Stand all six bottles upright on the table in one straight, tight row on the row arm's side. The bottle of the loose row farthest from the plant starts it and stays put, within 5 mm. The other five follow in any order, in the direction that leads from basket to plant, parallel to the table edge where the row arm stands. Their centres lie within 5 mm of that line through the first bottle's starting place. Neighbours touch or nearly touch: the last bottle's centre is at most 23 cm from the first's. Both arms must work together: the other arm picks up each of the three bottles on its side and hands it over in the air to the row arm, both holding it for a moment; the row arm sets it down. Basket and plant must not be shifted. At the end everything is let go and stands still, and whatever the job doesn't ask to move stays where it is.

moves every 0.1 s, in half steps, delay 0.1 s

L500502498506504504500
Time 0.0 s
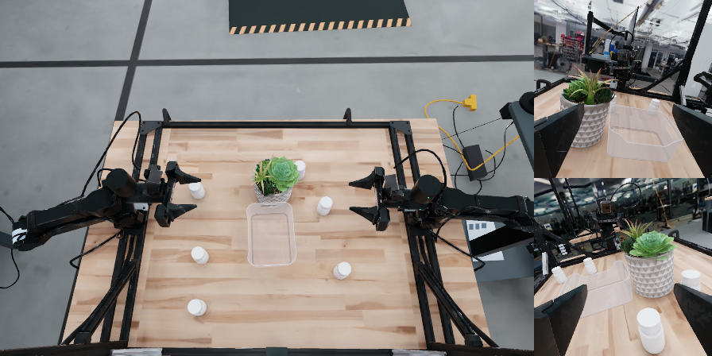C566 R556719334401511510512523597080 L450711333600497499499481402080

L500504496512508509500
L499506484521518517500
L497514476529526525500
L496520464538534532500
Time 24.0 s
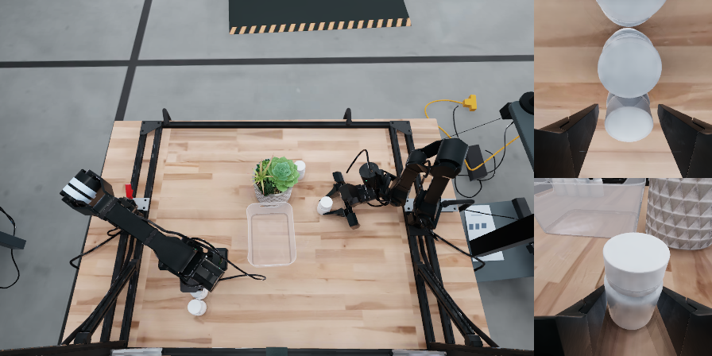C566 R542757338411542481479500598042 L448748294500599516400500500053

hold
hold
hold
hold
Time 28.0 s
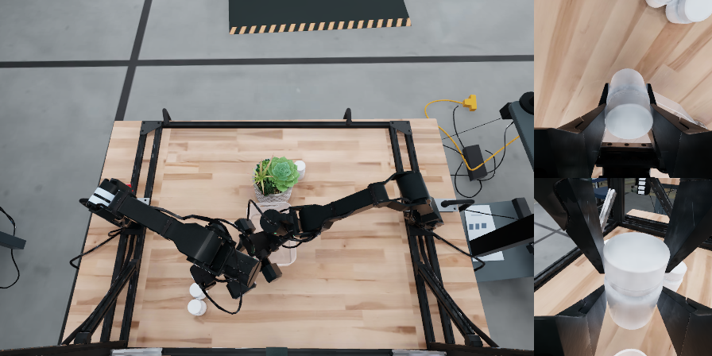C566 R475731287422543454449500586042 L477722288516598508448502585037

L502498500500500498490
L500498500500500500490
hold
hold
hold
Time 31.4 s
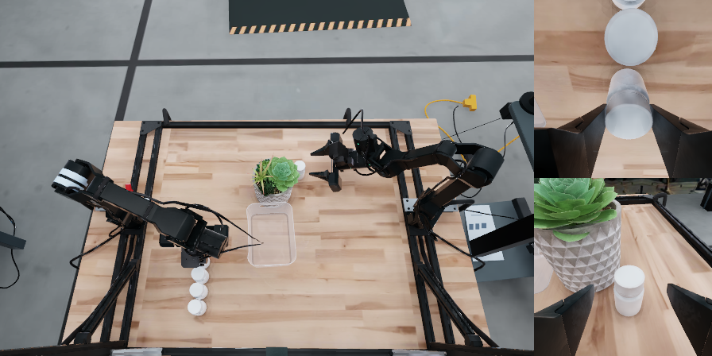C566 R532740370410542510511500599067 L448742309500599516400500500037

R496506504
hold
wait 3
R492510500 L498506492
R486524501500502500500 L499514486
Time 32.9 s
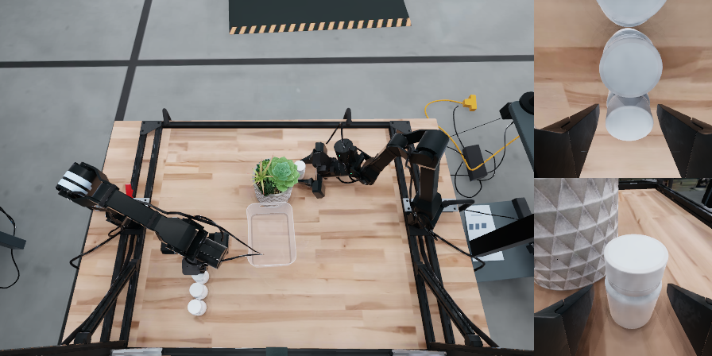C566 R522757371410542511512500599061 L448748305500599516400500500053

R498500502500500500474
R500500500500500500488
R500500498500500500488
R500502500500500500488
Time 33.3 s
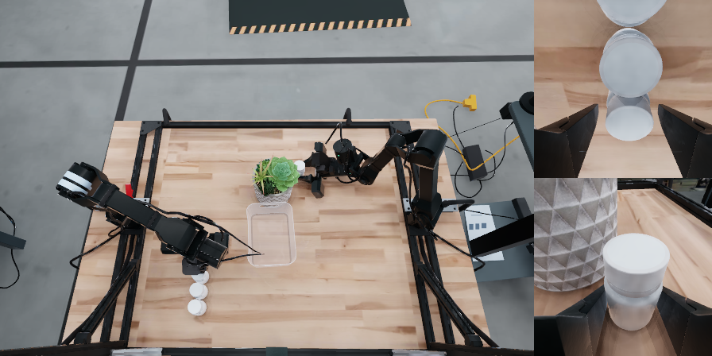C566 R522757371410542511512500599042 L448748305500599516400500500054

hold
R508484496 L500484500
R514470493 L500468498500504500500
R531454474500496500490 L504438496500510500500
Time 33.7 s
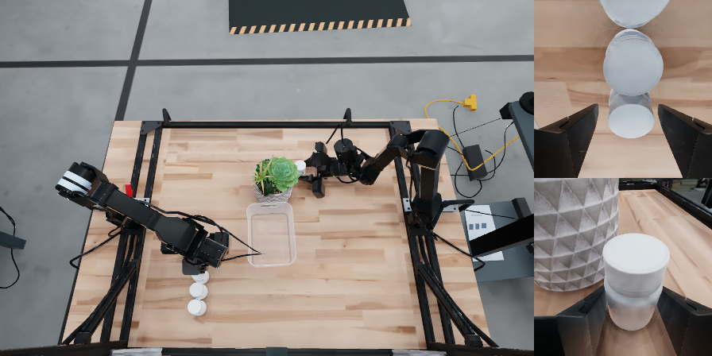C566 R522755371410542511512500599042 L448746305500599516400500501054

R542444454500494500490 L506418494500514500500
R548444418500494500490 L525398479500532498509
R546446392500494500490 L538392464502550498509
R524448375500492500490 L557406447502568498505
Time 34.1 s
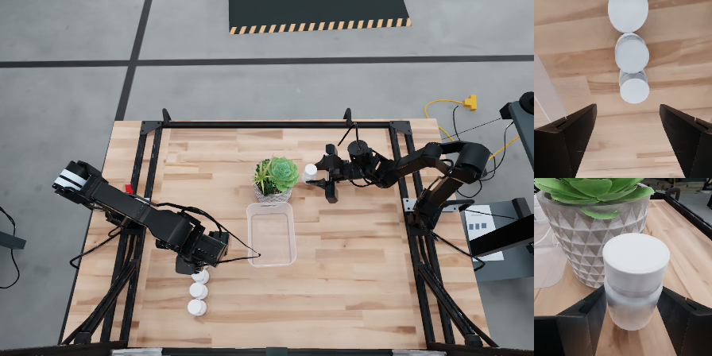C566 R530744359409541507508500600042 L451729302503599516401500517059

R504448374500494500490 L563428441502576500500
R478452371500494500490 L569448441502576498500
R462456374500494500490 L571458446502574498500
R442462379502490500490 L564472459502564498500
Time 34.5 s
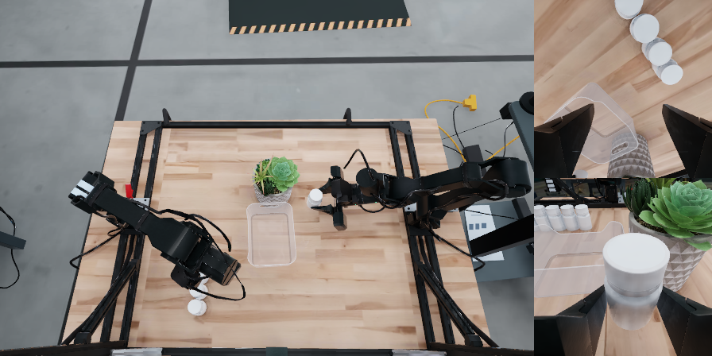C566 R528733330409542502502499600042 L466715289512599512426500567062

R432468380502488500490 L557480473500552500500
R418480386500482500490 L543490490500534500500
R407484393500478502490 L534494504500518500500
R395492407500470500490 L516500507502506500500
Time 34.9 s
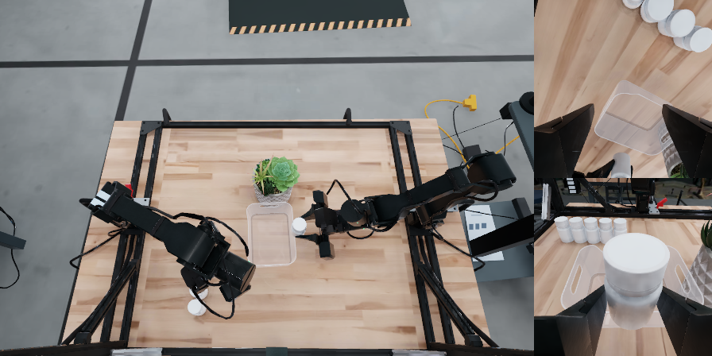C566 R512729308410542493491499600042 L475712286514599508447501585062

R388494410500464500490 L506500502
R384500424500456500490
R383502434500454500490
R398500451500460502490
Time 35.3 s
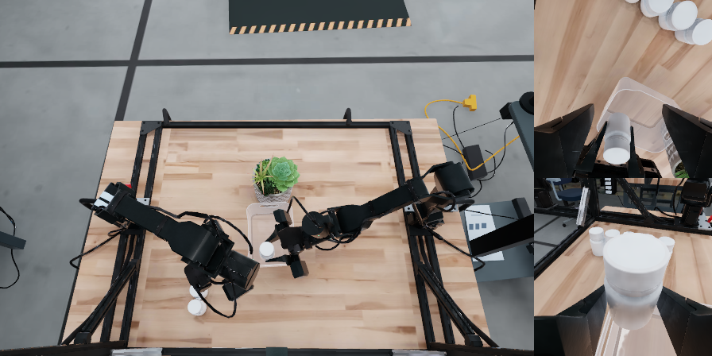C566 R492729294415543471467500595042 L476712286514599508448500585062

R416500464500468500490
R441502477500480500490
R461498484500488502490
R482498491
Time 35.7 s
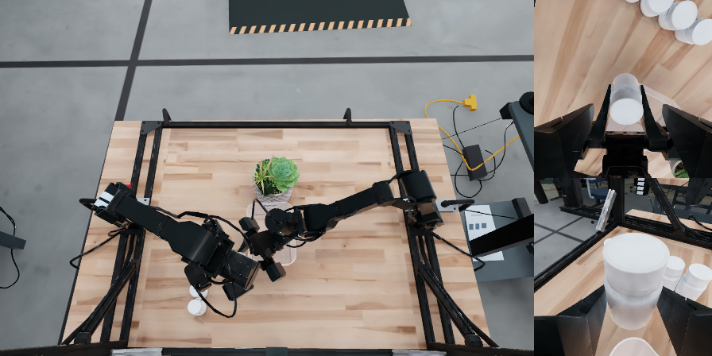C566 R477730288422543455450500587042 L476712286514599508448500585062

R494500498
hold
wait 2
L504510502
L506522506500500498500
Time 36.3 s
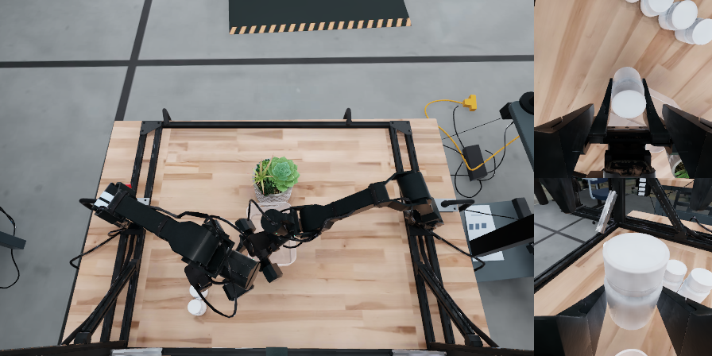C566 R476730287422543454449500586042 L476713286514599508448500585062

L508536508
L510542506
L508534504
L504524502
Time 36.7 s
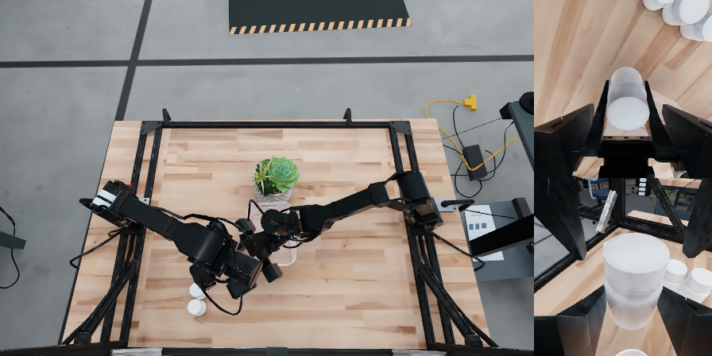C566 R476731287422543454449500586042 L478720288514599508447501585062

L500512502500500498465
L500506500500500498465
L500500500500500500475
L500500500500500500489
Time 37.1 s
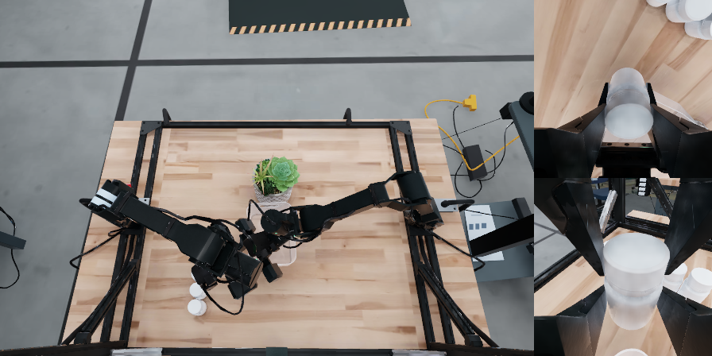C566 R476731287422543454449500586042 L478722288515598508448501585038

L500500500498500500489
L498500500500500500489
hold
hold
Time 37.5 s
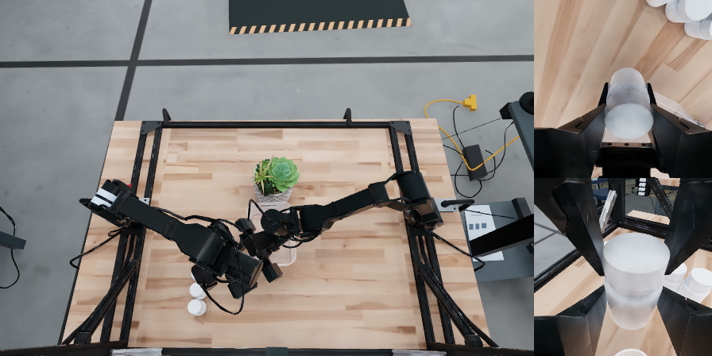C566 R476731287422543454449500586042 L478722288515598508448501585038

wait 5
R500500500500500498527
R500498500500500500527
R498498500500500500521
R500502500
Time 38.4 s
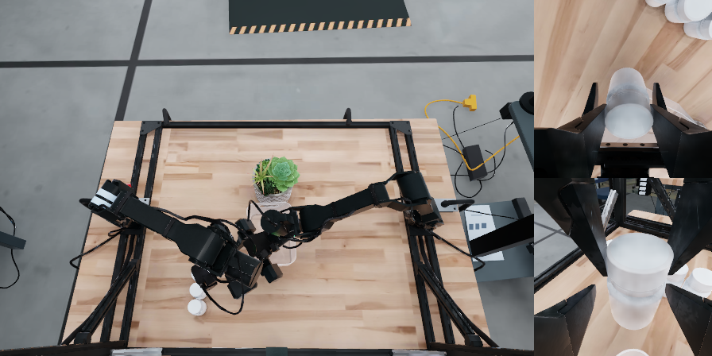C566 R476731287423543454449500586065 L478722288515598508448501585038

hold
hold
hold
R514500507 L486500493500496500490
R527500511 L471504488500492500490
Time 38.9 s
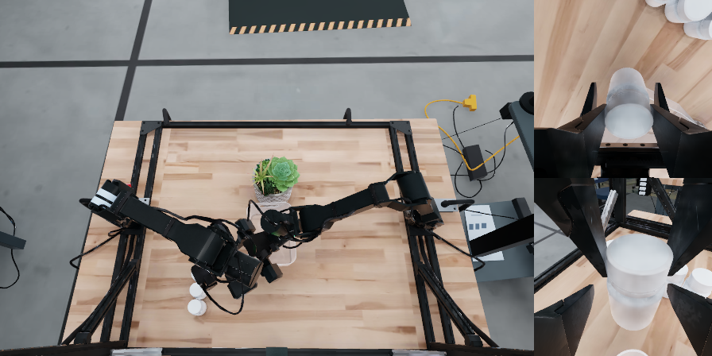C566 R476731287423543454449500586067 L477722288515598509447501585038

R551500517 L460510502498480500490
R567498515500502500500 L457516524498470502490
R591494513 L459526558500456502490
R608490507 L460534578500446502490
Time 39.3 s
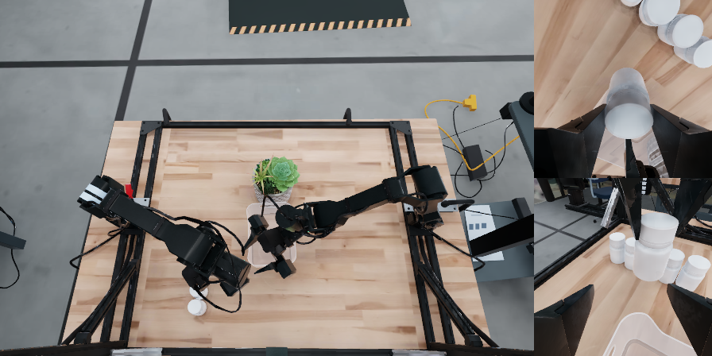C566 R487730290422543454449500586067 L470724290513599510435501576038

R614490506 L461542602500436502490
R610490506 L460548610498432500490
R590490505 L447552601498432502490
R574492506 L437552589500434502490
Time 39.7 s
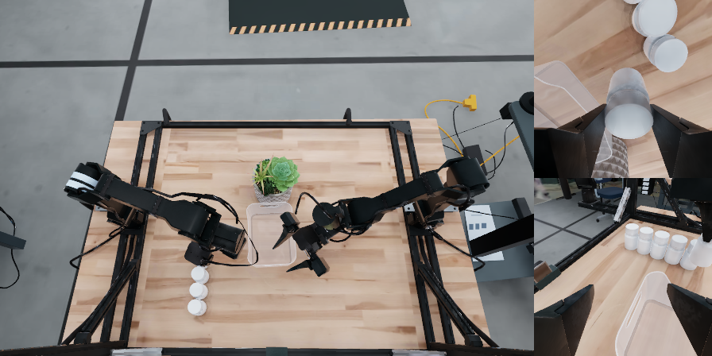C566 R511726290422543454449500586067 L460733313506599515406500535038

R550494503 L435548557500446502490
R534498502 L440544533500456500490
R514500503 L462532508500472500490
R506500502 L480522497498482500490
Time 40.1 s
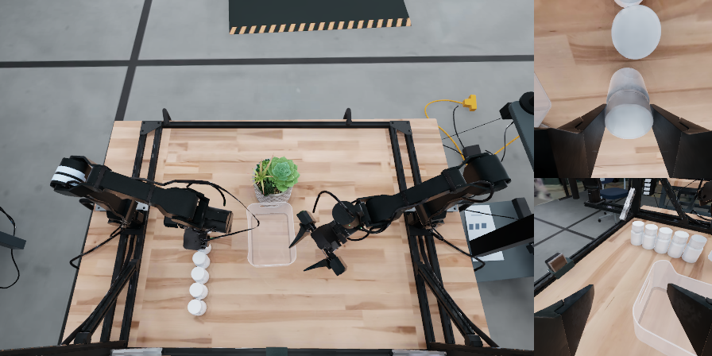C566 R518725291422543454449500586067 L449742321500598517400499504038

L494510496500490500490
L498504498
hold
hold
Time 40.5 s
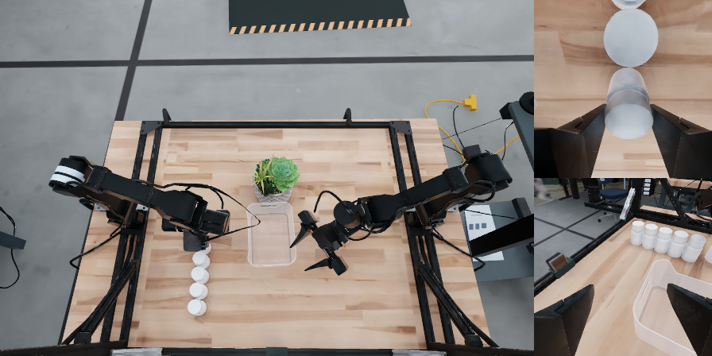C566 R518725291422542454449500586067 L448743320499599517400500500038

hold
L500506494
L499514488
L499520484
L499524484
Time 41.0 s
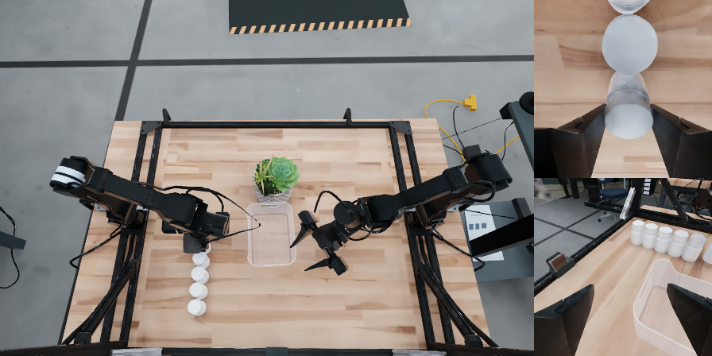C566 R518725291422543454449500586067 L448745318499599517400499500038

L501520490
L498514494
L500508498498500498517
L500504500498500500518
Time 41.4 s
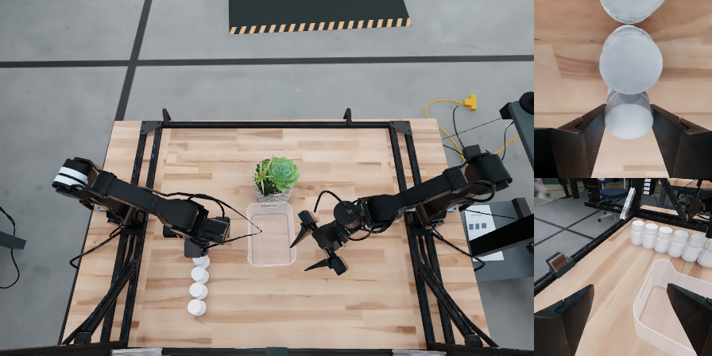C566 R518725291422543454449500586067 L448748317500598517400500500040

L500502500500500500514
hold
hold
hold
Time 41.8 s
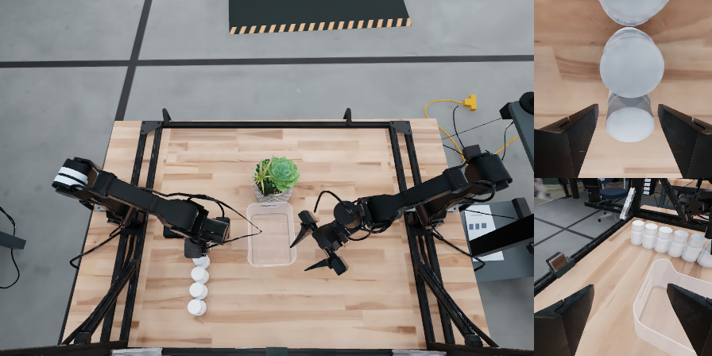C566 R518725291422543454449500586067 L448748317500599517400500500053

hold
L498488500
L500472500
L500450500
L500436500
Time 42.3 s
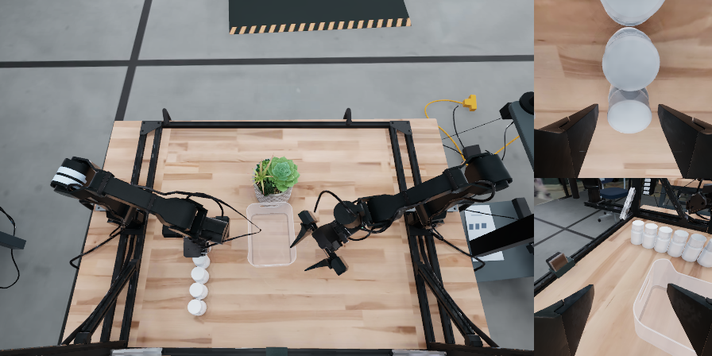C566 R518725291422543454449500586067 L448745317500599517400500500053

L502432500
L500436500
L502454500
L500470500
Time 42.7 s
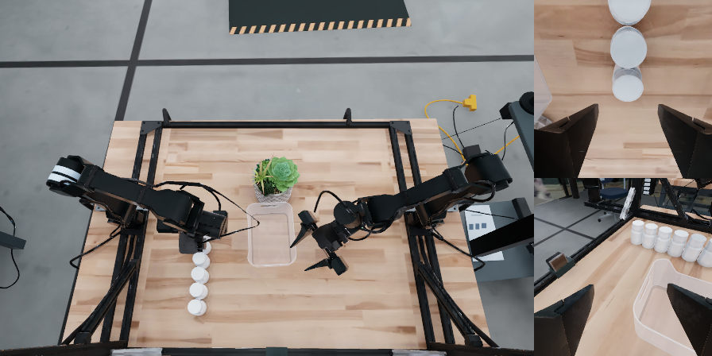C566 R518725291422543454449500586067 L448732317500599517400500500053

L500486500
L500494500
hold
hold
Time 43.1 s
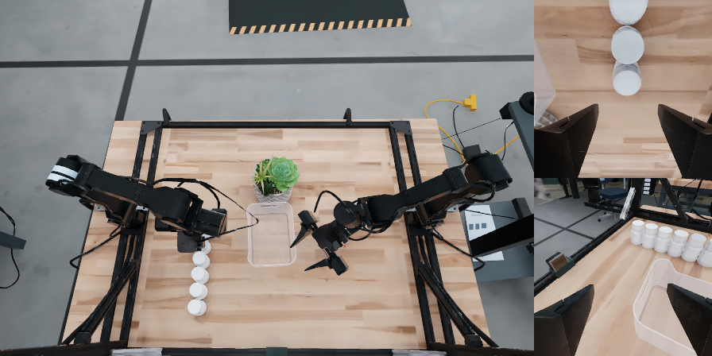C566 R518725291422543454449500586067 L448730317500599517400500500053

hold
hold
hold
hold
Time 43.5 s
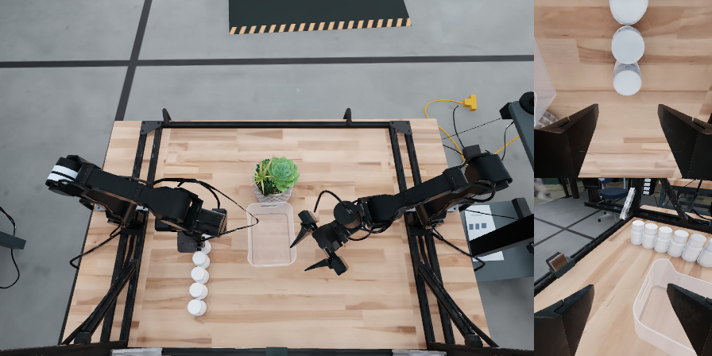C566 R518725291422543454449500586067 L448730317500599517400500500053

hold
hold
hold
hold
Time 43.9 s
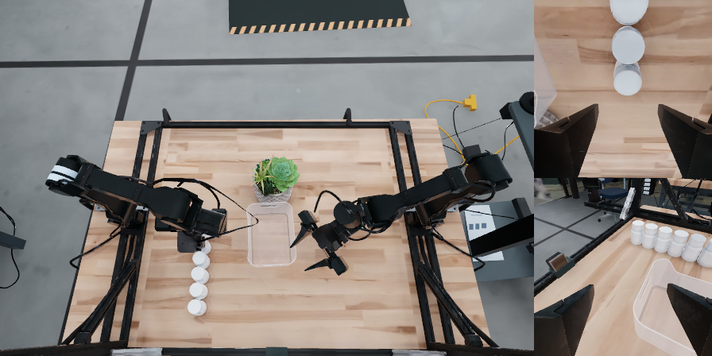C566 R518725291422543454449500586067 L448730317500599517400500500053

hold
hold
hold
hold
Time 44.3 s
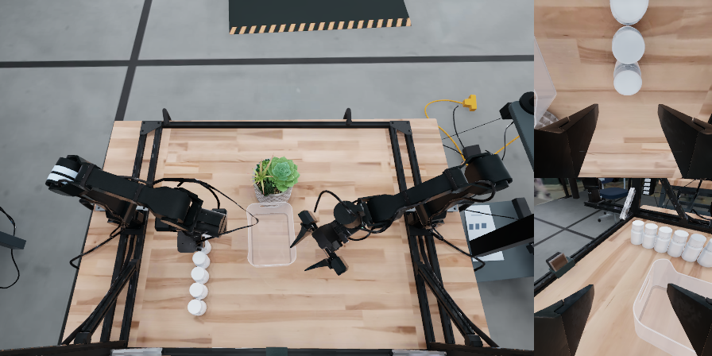C566 R518725291422543454449500586067 L448730317500599517400500500053

done
